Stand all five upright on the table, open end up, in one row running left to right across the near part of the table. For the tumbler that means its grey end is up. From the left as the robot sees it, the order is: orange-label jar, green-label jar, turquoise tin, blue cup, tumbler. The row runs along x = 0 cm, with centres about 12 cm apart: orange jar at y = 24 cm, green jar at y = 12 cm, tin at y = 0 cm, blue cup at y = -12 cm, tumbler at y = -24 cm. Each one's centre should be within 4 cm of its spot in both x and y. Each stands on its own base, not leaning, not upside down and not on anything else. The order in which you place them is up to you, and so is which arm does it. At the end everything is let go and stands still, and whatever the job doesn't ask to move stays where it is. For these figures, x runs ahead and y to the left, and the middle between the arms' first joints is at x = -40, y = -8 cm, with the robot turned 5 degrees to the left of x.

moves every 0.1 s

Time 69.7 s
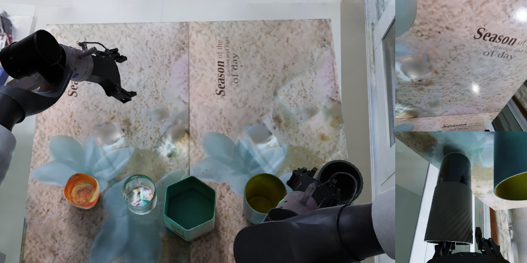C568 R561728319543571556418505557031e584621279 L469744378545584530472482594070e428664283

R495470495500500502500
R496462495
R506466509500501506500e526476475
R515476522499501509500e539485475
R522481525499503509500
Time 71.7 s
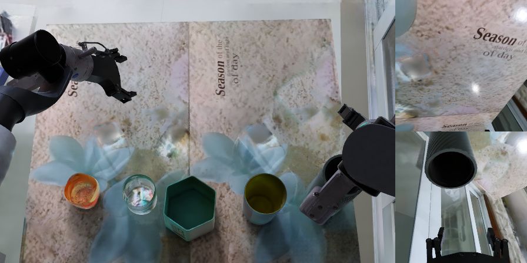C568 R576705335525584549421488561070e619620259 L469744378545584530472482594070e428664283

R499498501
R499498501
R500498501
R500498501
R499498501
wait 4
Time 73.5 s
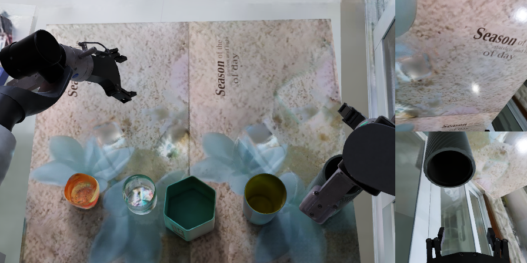C568 R576705335525584549421488561070e619620259 L469744378545584530472482594070e428664283

done
